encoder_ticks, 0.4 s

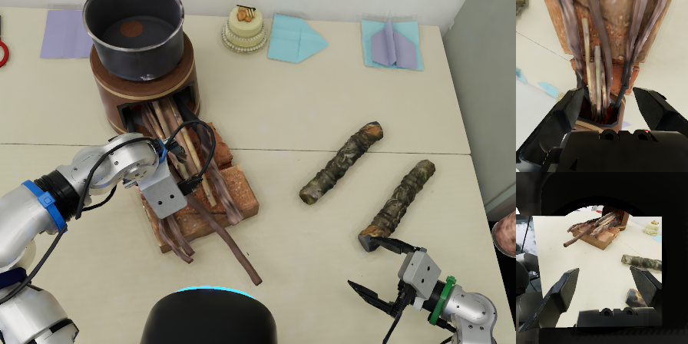R joints 19 -72 -11 4 57 -15 68, 225 -228 128, 48 82 -31, 88 -46 11, 79. L joints -95 63 -81 5 7 -13 -65, 356 121 146, 37 -10 -92, -47 84 -28, 68. Camera 6 -10 847, 45 -4 -89, 6 -100 7
2263,1228,1918,2097,2691,1876,2821,79,963,2761,1126,2102,2129,1903,1309,68

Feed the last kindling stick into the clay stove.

2263,1228,1918,2097,2691,1876,2821,80,972,2894,1190,1969,2087,1889,1258,80
